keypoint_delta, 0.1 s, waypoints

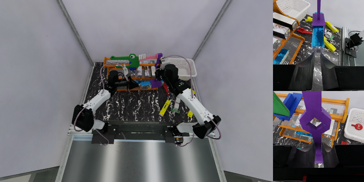R 143 628 507, -31 35 88, 95 6 31, 16. L 1 703 453, 97 13 21, 24 -27 -93, 15. Camera 975, -1 87 49, 100 1 0

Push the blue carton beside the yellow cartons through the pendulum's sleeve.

R502496502516489509486487499 L500497502499500503501497495
